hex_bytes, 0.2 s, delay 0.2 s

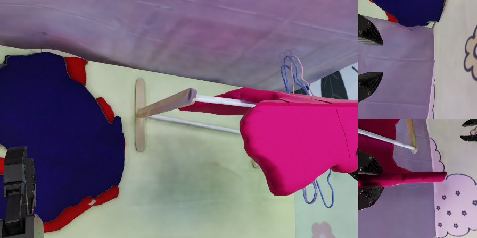R 409 341 45, -81 5 58, -1 -100 8, 15. L -79 594 42, -12 33 94, -14 -94 32, 46. Camera 923, 33 92 21, 94 -34 0

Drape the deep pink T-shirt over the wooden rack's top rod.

89572C7847A28277ACFFF8008008008008008008D6
